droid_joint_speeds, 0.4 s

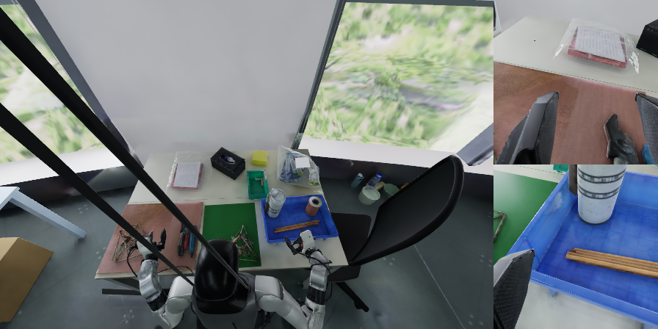R joints 22 -47 -51 -24 42 40 51, 231 -290 142, 83 38 -41, 41 -91 -2, 82. L joints 10 19 63 -45 -44 56 -22, 235 328 174, 98 13 -13, 15 -98 15, 49. Camera -96 -67 1002, 66 -1 -75, -1 -100 0

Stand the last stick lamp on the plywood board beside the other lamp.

[0.00, 0.00, 0.00, 0.00, 0.00, 0.00, 0.00, 0.00, 0.19, 0.15, -0.35, 0.14, 0.06, -0.37, -0.74, 0.39]
